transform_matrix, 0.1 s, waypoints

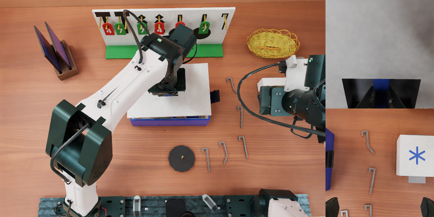R 279 -259 216, 50 2 -87, 3 -100 0, 81. L 338 16 123, 7 -6 -100, 0 -100 6, 12. Camera 56 26 795, 32 1 -95, -1 -100 -1
right matrix: 0.867 0.028 0.498 0.279 0.023 -1.000 0.017 -0.259 0.498 -0.003 -0.867 0.216; gripper: 0.081
left matrix: 0.997 0.002 0.071 0.338 0.006 -0.998 -0.059 0.016 0.071 0.060 -0.996 0.123; gripper: 0.012

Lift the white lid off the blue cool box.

right matrix: 0.869 0.039 0.493 0.279 0.033 -0.999 0.020 -0.258 0.494 -0.001 -0.870 0.216; gripper: 0.080
left matrix: 0.977 0.003 0.215 0.313 0.003 -1.000 0.003 0.158 0.215 -0.002 -0.977 0.140; gripper: 0.000
